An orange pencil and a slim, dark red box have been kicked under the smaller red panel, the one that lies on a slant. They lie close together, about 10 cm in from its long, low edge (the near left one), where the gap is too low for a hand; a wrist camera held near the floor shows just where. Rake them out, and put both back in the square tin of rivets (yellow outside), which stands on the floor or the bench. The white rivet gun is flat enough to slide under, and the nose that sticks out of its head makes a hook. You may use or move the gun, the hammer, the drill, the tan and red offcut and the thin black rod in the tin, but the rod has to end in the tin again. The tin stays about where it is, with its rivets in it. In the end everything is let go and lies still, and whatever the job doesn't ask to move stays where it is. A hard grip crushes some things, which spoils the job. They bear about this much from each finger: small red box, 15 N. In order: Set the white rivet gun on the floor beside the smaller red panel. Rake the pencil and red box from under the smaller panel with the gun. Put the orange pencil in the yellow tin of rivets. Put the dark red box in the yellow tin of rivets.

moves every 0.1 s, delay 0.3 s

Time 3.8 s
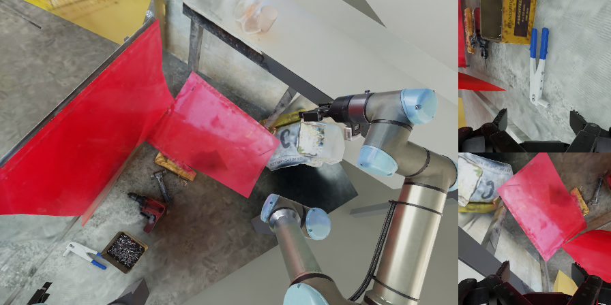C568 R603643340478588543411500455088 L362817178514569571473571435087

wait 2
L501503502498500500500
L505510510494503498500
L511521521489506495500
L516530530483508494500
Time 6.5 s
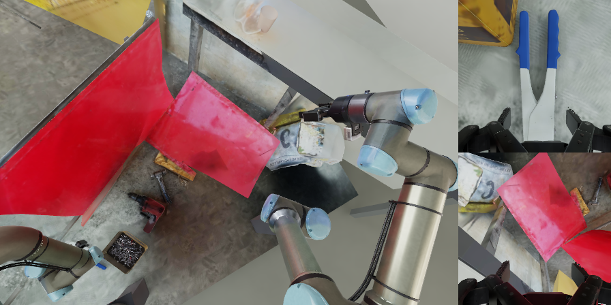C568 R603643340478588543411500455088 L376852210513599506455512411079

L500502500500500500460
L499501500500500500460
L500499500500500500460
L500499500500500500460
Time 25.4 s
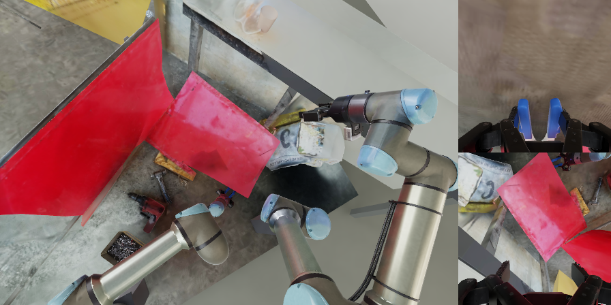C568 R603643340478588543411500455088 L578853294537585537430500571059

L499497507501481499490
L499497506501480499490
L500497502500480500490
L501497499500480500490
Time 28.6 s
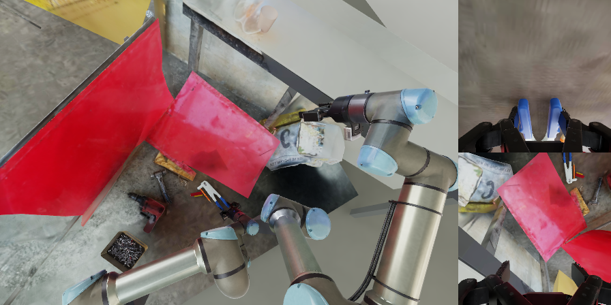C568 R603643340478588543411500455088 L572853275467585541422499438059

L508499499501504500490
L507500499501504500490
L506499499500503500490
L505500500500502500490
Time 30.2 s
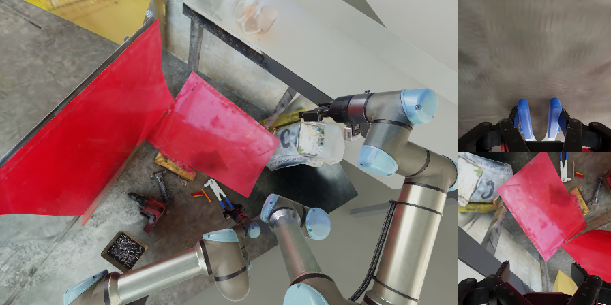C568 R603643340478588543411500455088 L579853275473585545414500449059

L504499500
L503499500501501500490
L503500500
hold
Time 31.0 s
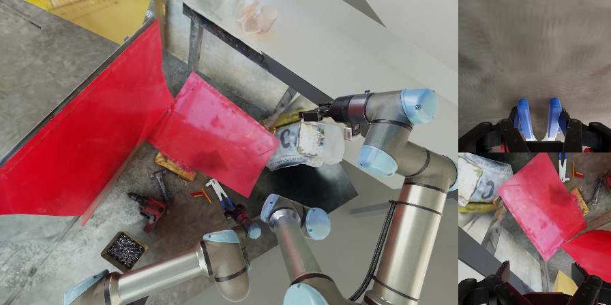C568 R603643340478588543411500455088 L580853275474585546413500451059

L501499500500500500519
L500499500500500500519
L500498500500500500513
hold
hold
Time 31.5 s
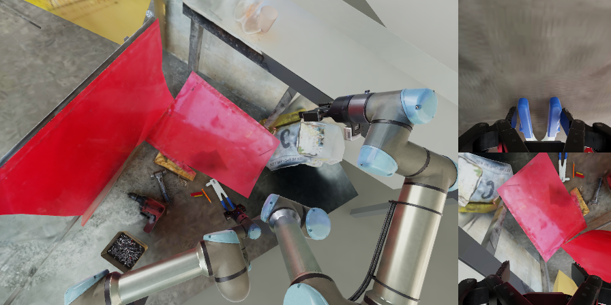C568 R603643340478588543411500455088 L580853275474585547412500452071

L501484501
L501470500
L488455498499500500500
L476452496
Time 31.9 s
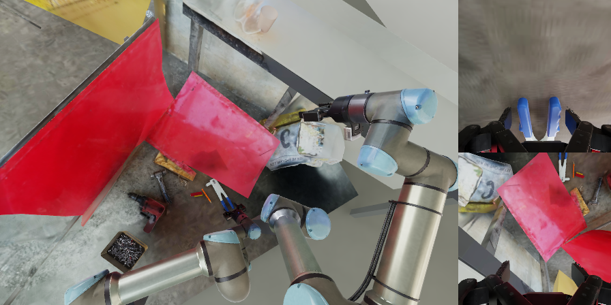C568 R603643340478588543411500455088 L580853275474585547412500452077

L460453495498499499500
L455456494
L449458493498499498500
L450458493
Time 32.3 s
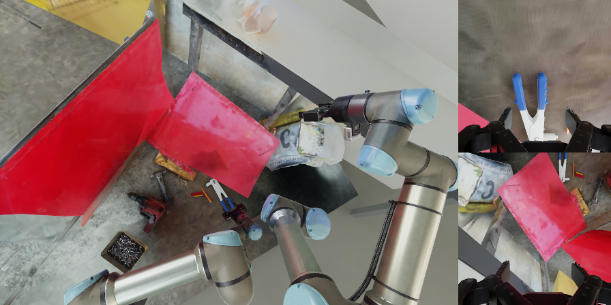C568 R603643340478588543411500455088 L575838274474585546412499452077

L449458493498499498500
L449459493
L449458493498499498500
L449459493498500499500
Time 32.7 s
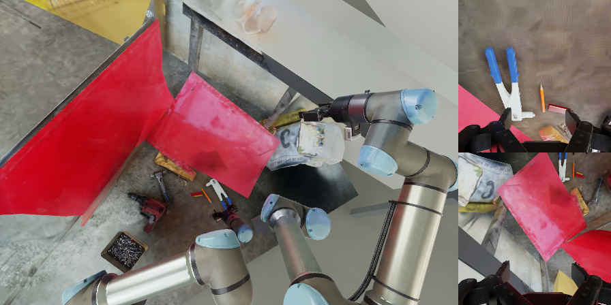C568 R603643340478588543411500455088 L557822271475586544413500451077

L449458493497500499500
L449458492498500499500
L449458492498499498500
L449459492
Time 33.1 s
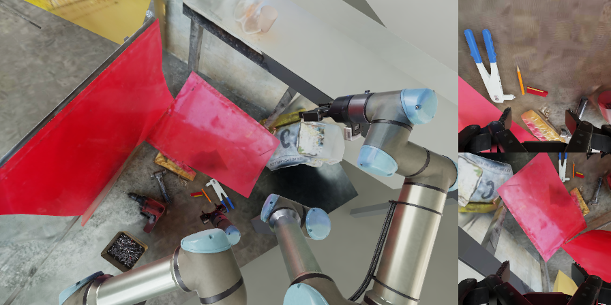C568 R603643340478588543411500455088 L539807268477588542413500450077

L449459493498499499500
L449459493498500499500
L449458493498499498500
L448458492498499498500
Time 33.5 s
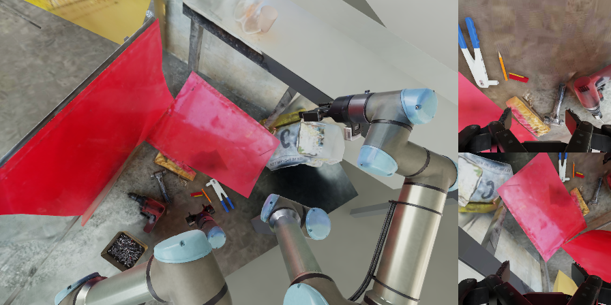C568 R603643340478588543411500455088 L520792265478589539414501450077

L449458492
L448459492498500499500
L448459492498500499500
L448459492497500499500
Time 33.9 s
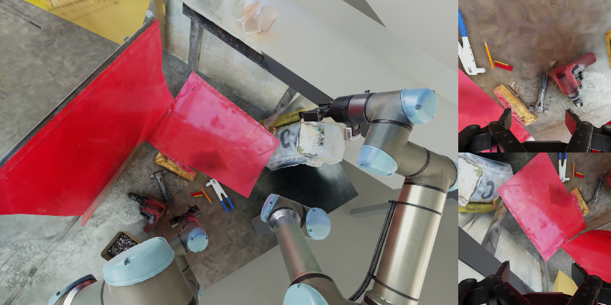C568 R603643340478588543411500455088 L502776262479591537414501449077

L449459492
L449459492498499499500
L448459492
L448459492498499498500
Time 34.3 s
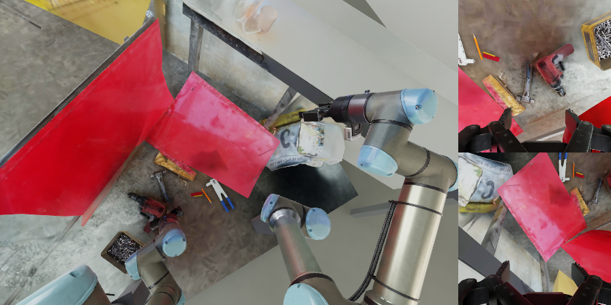C568 R603643340478588543411500455088 L483761259480592535414501449077

L448459492
L449459492498499498500
L449459491498499499500
L449459492497499499500
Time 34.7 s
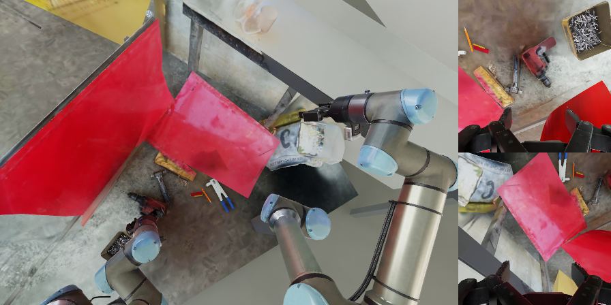C568 R603643340478588543411500455088 L464746257482593533415502448077

L449459492
L449459492498500498500
L449459492
L449459492498499498500
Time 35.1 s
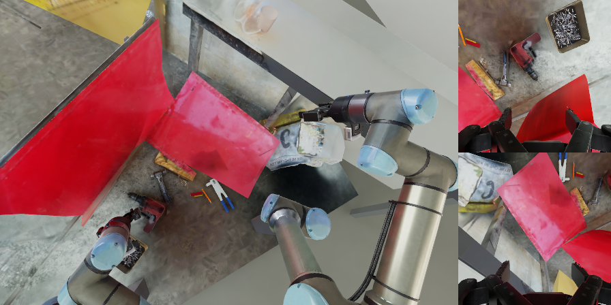C568 R603643340478588543411500455088 L448732254483594530415501447077

L449459492
L449459492498499499500
L449459492498500499500
L449459492497500498500
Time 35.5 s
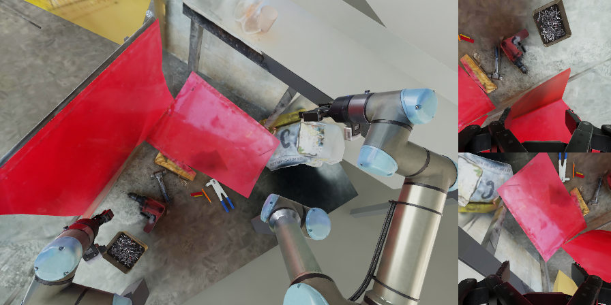C568 R603643340478588543411500455088 L427715251484595528416502446077

L468475495
L487490498
L501502499
hold
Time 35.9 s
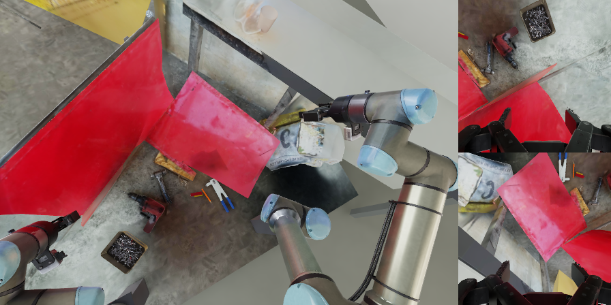C568 R603643340478588543411500455088 L409700248486596526416502446077

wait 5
R500502502
R500508510499500500500
R499519520497499500500
R497531531495499500500
R493543539494498500500
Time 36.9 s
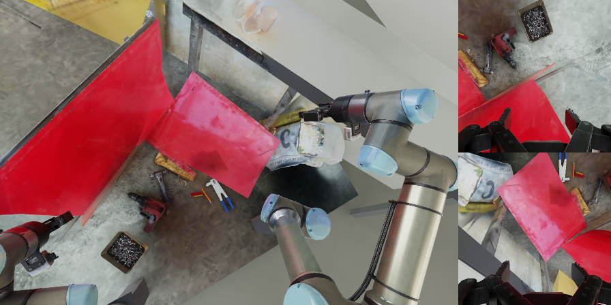C568 R603643341478588543411500455088 L407699247486596525416502446077

R488556545493498500500
R482569547492498500500
R474582546491498499500
R466594541490498498500
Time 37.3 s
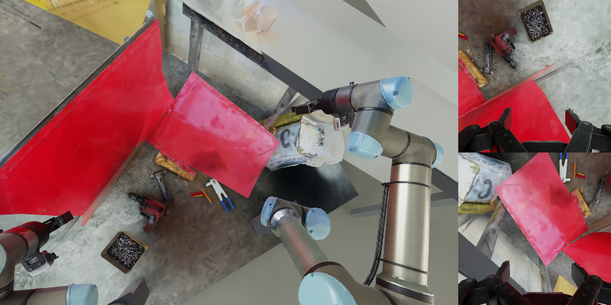C568 R601654352477590537412497453088 L407699247486596525416502446077

R458606533490497497500
R452616522490497496500
R447624508490497496500
R445628493491497495500
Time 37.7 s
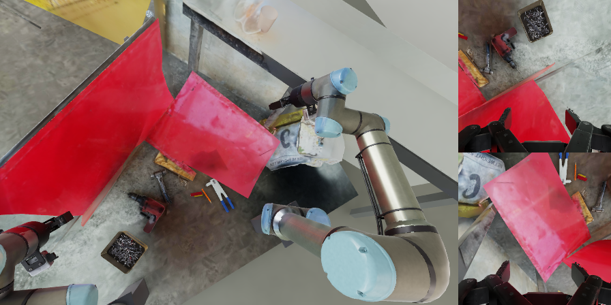C568 R591685369478594526413493452088 L407699247486596525416502446077

R446629477491497494500
R450627462492497493500
R456622448492497492500
R464615438494497492500
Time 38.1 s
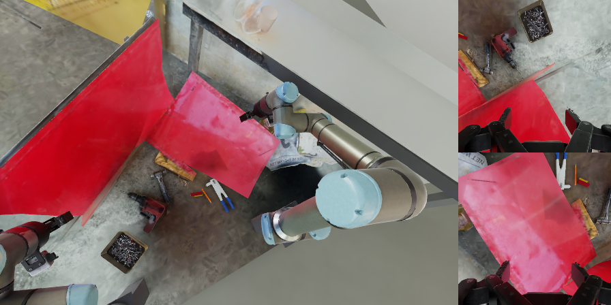C568 R572730371483597514414492449088 L407699247486596525416502446077

R473605432495496492500
R482594429496497493500
R491581429496497493500
R497569433497498494500
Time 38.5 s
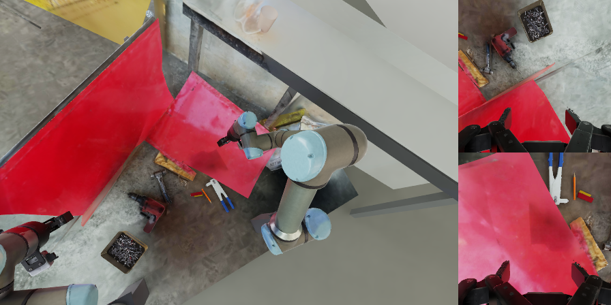C568 R557773352492600505416496446088 L407699247486596525416502446077

R502556441498497494500
R504543451499498495500
R505530464499498496500
R504518477
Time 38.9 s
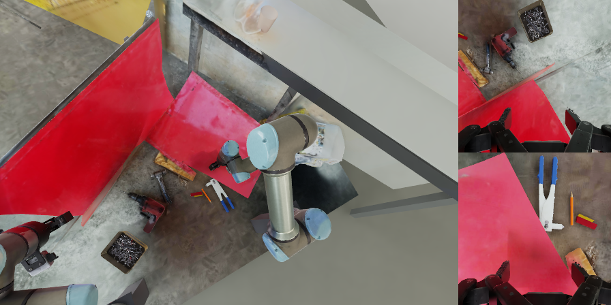C568 R553802327500600501418500443088 L407699247486596525416502446077

R502508490
R501502497
hold
hold
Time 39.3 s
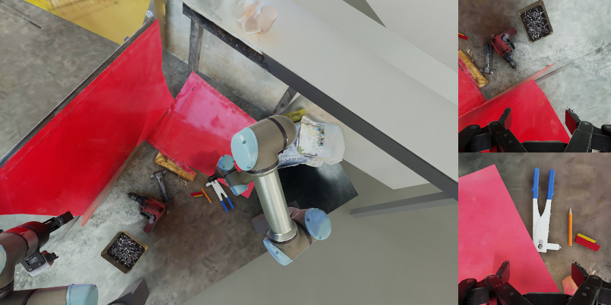C568 R555813315504600500419503442088 L407699247486596525416502446077

hold
R495510494
R483534479500500501500
R471563459500499502500
R469581441500498503500
R477579437500498503500
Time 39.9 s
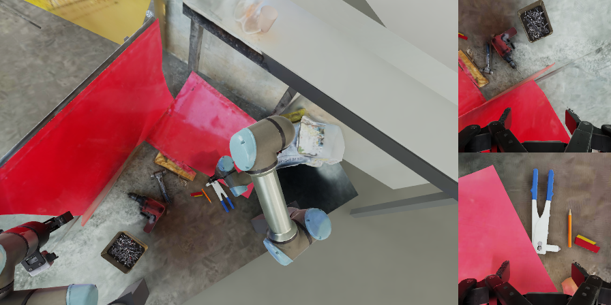C568 R555813314504600500419503442088 L407699247486596525416502446077

R488557451
R496527476
R499507494
hold
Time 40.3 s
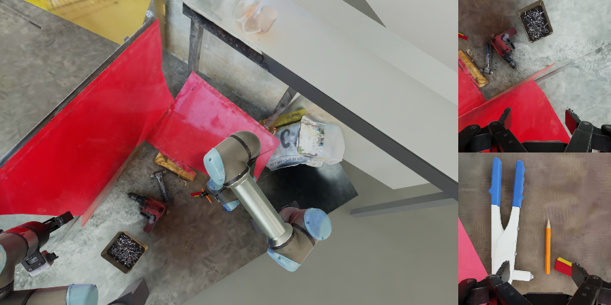C568 R545841294501600500420501440088 L407699247486596525416502446077

hold
hold
R499506500500500501460
R498512500500500501460
R498516500500500500460
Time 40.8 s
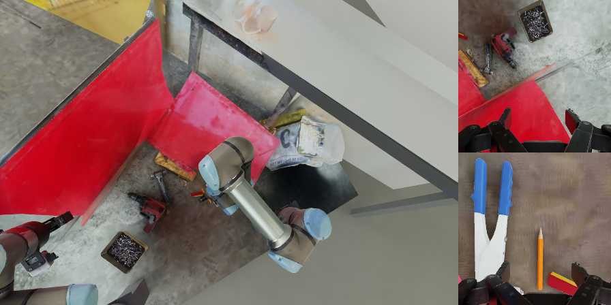C568 R544846290501600500420500440088 L407699247486596525416502446077

R499516500500500500462
R500515499500500500477
R500514499500500500487
R500510500
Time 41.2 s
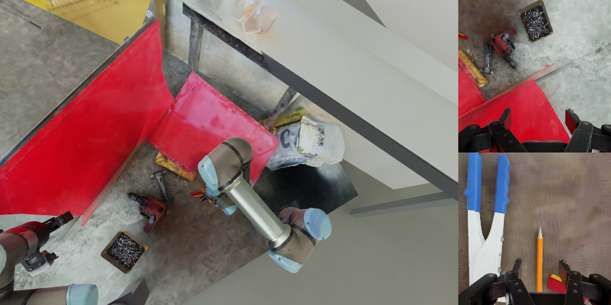C568 R543850290500600500420500440051 L407699247486596525416502446077

R500507500
R501504500
R500503500
R501501500500500500475
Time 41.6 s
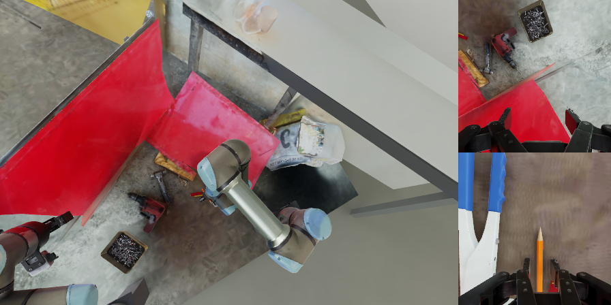C568 R543854290500600500420500440032 L407699247486596525416502446077

R501500500500500500475
R501499500500500500477
R501499499500500500492
R500499499500500500493
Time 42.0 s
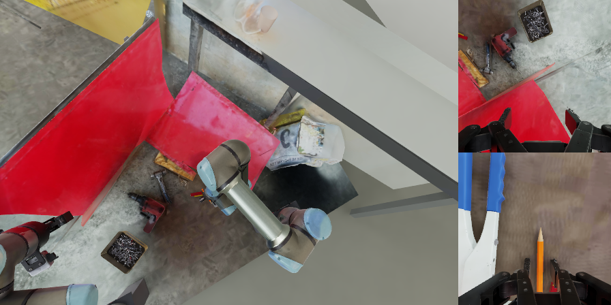C568 R543855290500600500420500440024 L407699247486596525416502446077

R500499500500500500493
R499491500500500500493
R500483501
R495465498501499499493
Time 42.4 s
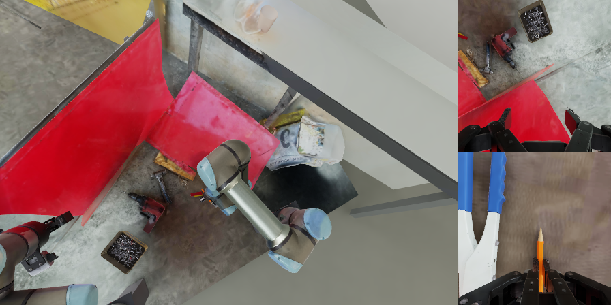C568 R544855290500600500420500440008 L407699247486596525416502446077

R491453495
R488444492501497499493
R490444490501497499493
R493445487501496499493
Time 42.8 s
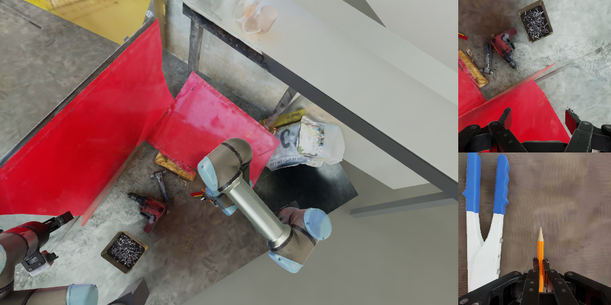C568 R543847290501600500420501440007 L407699247486596525416502446077

R496445485501497499493
R499465490
R499485495
hold
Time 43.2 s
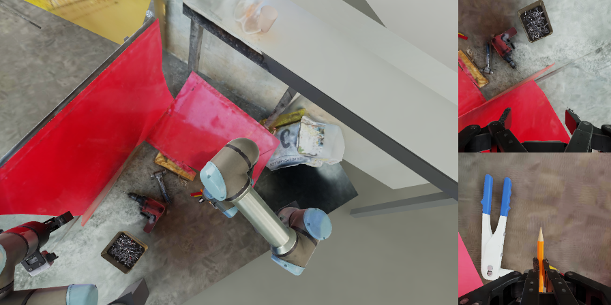C568 R540827285502600501423502436007 L407699247486596525416502446077

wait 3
R497502500
R486505500
R469509499500498500493
R451512496500496500493
R436514491500495501493
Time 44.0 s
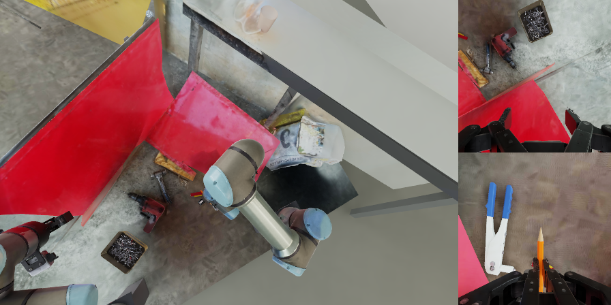C568 R539821284502600502424503436007 L407699247486596525416502446077

R423512484500494501493
R413509474500494501493
R405503463499493500493
R401497452499493500493
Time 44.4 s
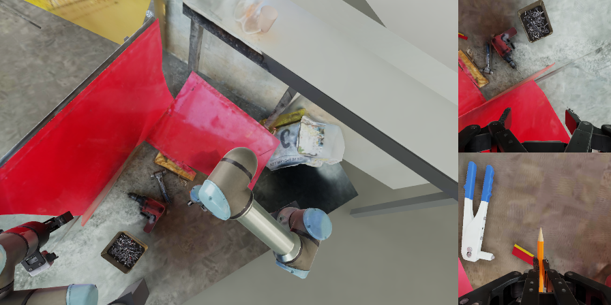C568 R520825282501600502427502432007 L407699247486596525416502446077

R401489440499492500493
R406482429499492501493
R413475421499493501493
R423470416499493501493
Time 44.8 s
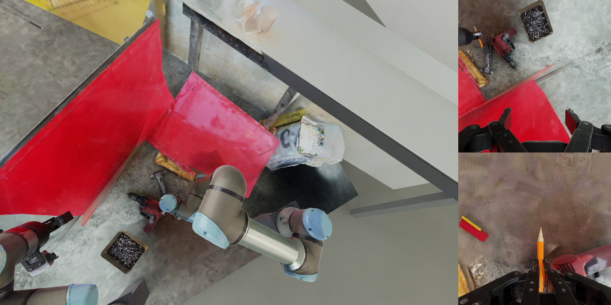C568 R485826267501600501433502426007 L407699247486596525416502446077

R436468416500494500493
R450469421500494500493
R463472432500496500493
R475478447499497500493
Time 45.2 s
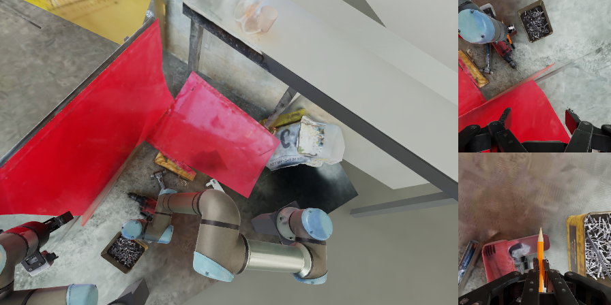C568 R454816239500600500440500420007 L407699247486596525416502446077

R486486467
R494494485
R499499496
hold
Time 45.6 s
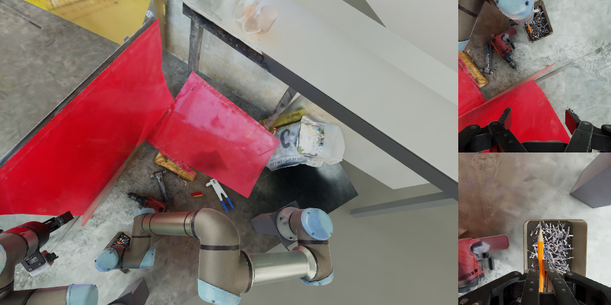C568 R441807215500600500444500417007 L407699247486596525416502446077

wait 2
R497508498
R488526496
R479550492
R476569489
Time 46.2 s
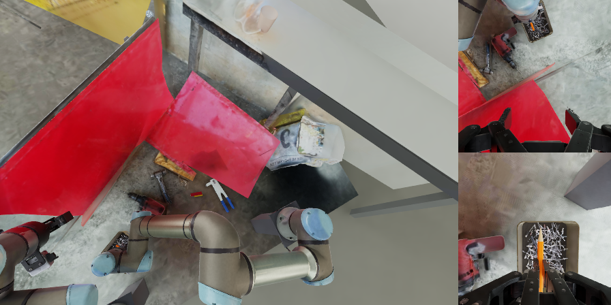C568 R441806213500600500444500417007 L407699247486596525416502446077

R481575488500499500493
R488568489
R494547493
R498522497
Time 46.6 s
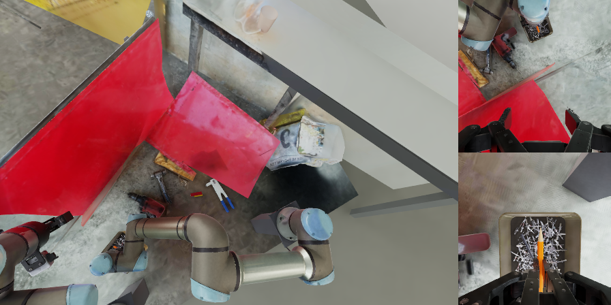C568 R434824210500600500445500417007 L407699247486596525416502446077

R500505500
hold
hold
hold
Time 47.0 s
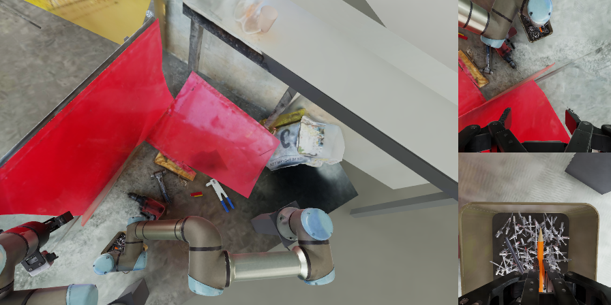C568 R431840208500600500445500416007 L407699247486596525416502446077

R499499500500500500519
R499498500500500500519
R499498500500500500519
R500499500500500500508
hold
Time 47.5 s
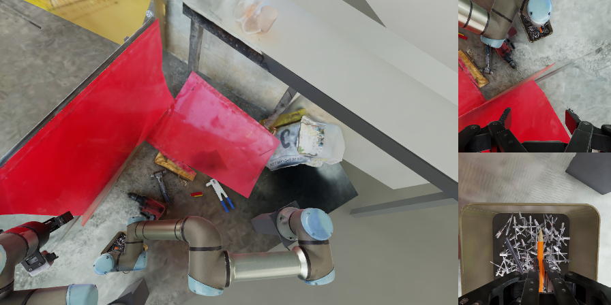C568 R432840208500600500445500416013 L407699247486596525416502446077

R500499500
R499484500
R499470500
R500459500
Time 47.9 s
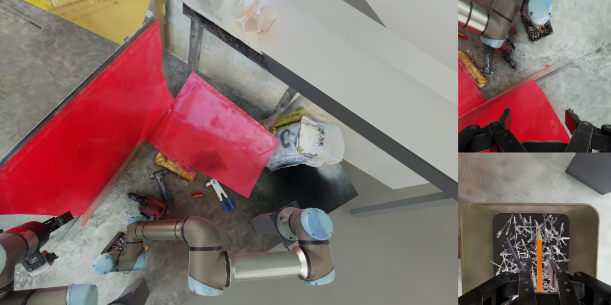C568 R432840208500600500445500416026 L407699247486596525416502446077

R500460500
R507459503499494502519
R512458507499488504519
R519456510498484505517
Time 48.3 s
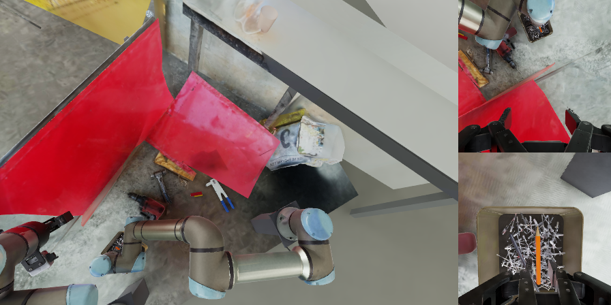C568 R431829208500600500445500416026 L407699247486596525416502446077

R521457510498484505505
R526458509498484505500
R527459508499484506500
R530461508499485506500
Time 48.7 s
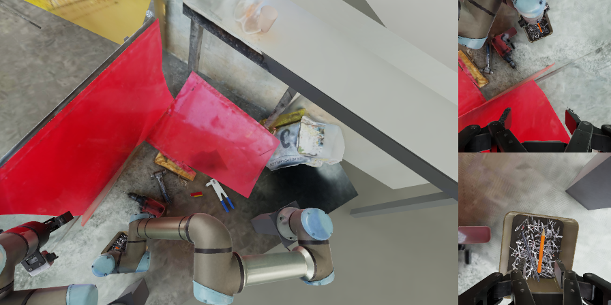C568 R436814210496600498458496409045 L407699247486596525416502446077

R532462507499485506500
R520476505500491503500
R508490502500496501500
hold
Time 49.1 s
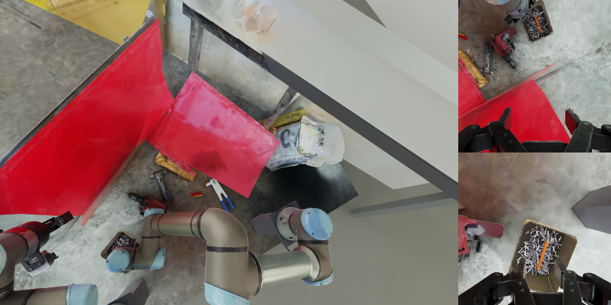C568 R447799213489599495477492403045 L407699247486596525416502446077

R501502500
R501502500
R501502500
R501502500
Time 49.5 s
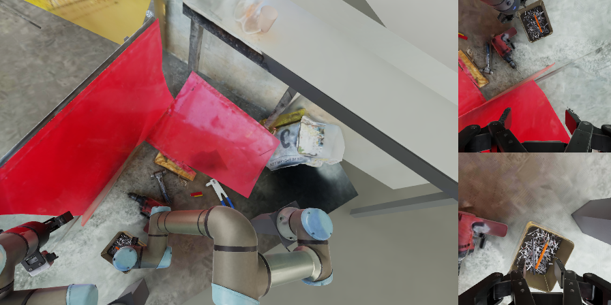C568 R450794214488599494483492402045 L407699247486596525416502446077

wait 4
R501503505
R505511517501498500500
R511522535502496500500
R519533553503494499500
R527541568503493499500
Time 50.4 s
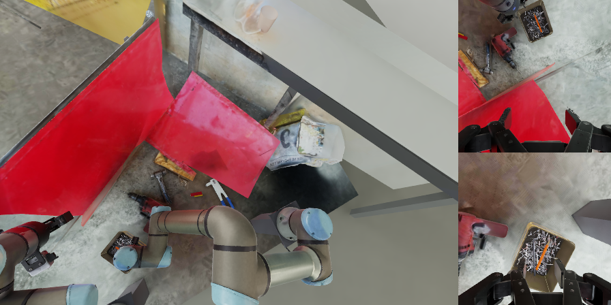C568 R450795215488599494483492402045 L407699247486596525416502446077

R537547578503492498500
R547551583503491498500
R557552584503490497500
R566551582503489497500
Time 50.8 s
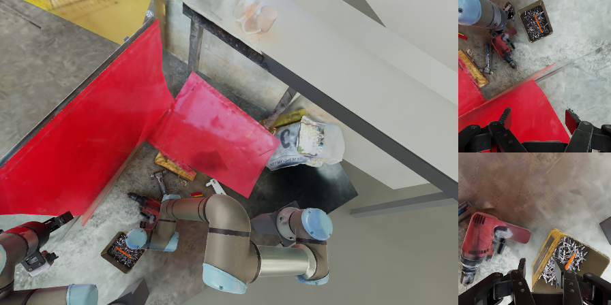C568 R458808235489599496491495401045 L407699247486596525416502446077

R572547576503488497500
R576543568503488497500
R577538558502488497500
R575532548501489497500
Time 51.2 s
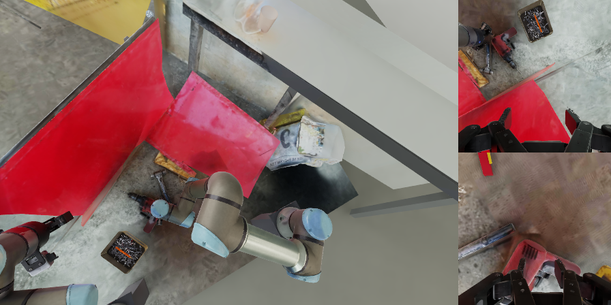C568 R475824262493600498502498400045 L407699247486596525416502446077

R570526537500490497500
R562520528500492497500
R552515520500493498500
R539510513501495498500
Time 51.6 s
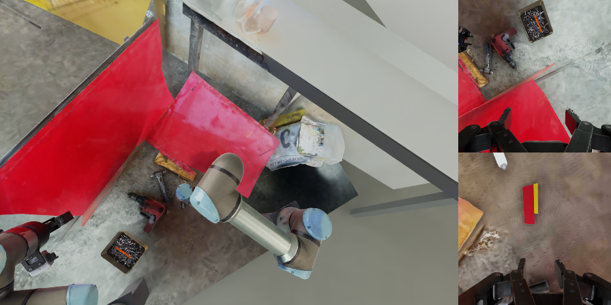C568 R506840286497600500518500402045 L407699247486596525416502446077

R524506507500497499500
R510502503
R502500501
hold
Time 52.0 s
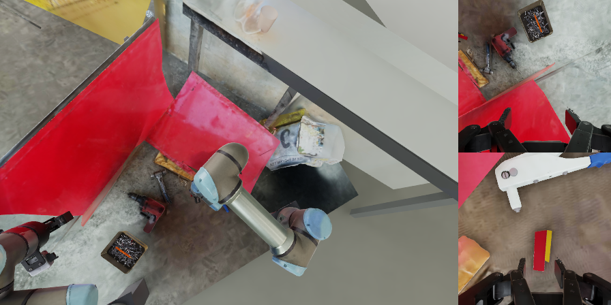C568 R524845293500600500526500404045 L407699247486596525416502446077

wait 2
R500505500501502500500
R500511500501503500500
R500511500
R500511500500503500500
